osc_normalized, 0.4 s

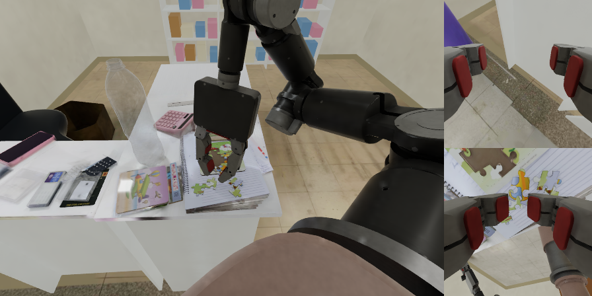R 346 -298 53, -3 17 -98, -96 -29 -2, 24. L 607 413 -226, 74 0 -68, -1 -100 -2, 106. Base. Head -44 45. Camera 59 -54 532, 52 -48 -70, -68 -73 0

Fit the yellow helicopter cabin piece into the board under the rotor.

[0.132, -0.069, 0.027, 0.058, -0.001, -0.229, 0.55, 0.000, 0.000, 0.000, 0.000, 0.000, 0.000, -1.00, 0.000, 0.000, 0.000, 0.000, 0.000]
